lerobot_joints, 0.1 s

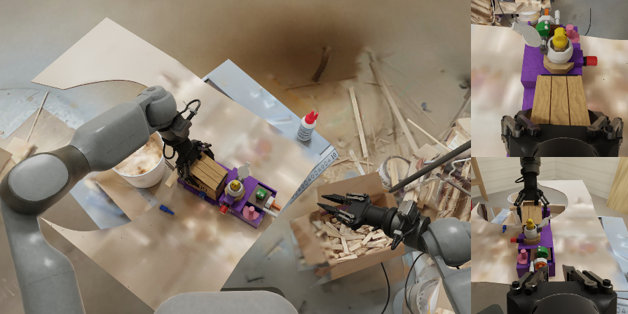R joints 25 -20 -64 116 64 -16 -49, 393 -288 185, 48 69 -54, 82 -58 0, 25. L joints 137 72 -81 -63 -53 -9 68, 523 24 75, -26 -40 -88, -84 54 0, 89. Camera 70 -43 1113, 44 -2 -90, -3 -100 1
{"right_j1.pos": 25.2, "right_j2.pos": -20.4, "right_j3.pos": -64.2, "right_j4.pos": 116.5, "right_j5.pos": 63.6, "right_j6.pos": -15.6, "right_j7.pos": -48.8, "right_grip.pos": 28, "left_j1.pos": 137.1, "left_j2.pos": 71.9, "left_j3.pos": -81.4, "left_j4.pos": -62.9, "left_j5.pos": -53.3, "left_j6.pos": -9.2, "left_j7.pos": 68.2, "left_grip.pos": 100}

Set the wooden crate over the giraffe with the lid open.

{"right_j1.pos": 25.2, "right_j2.pos": -20.4, "right_j3.pos": -64.2, "right_j4.pos": 116.5, "right_j5.pos": 63.6, "right_j6.pos": -15.6, "right_j7.pos": -48.8, "right_grip.pos": 28, "left_j1.pos": 135.9, "left_j2.pos": 71.4, "left_j3.pos": -81.7, "left_j4.pos": -62.4, "left_j5.pos": -53.7, "left_j6.pos": -9.3, "left_j7.pos": 70.0, "left_grip.pos": 100}
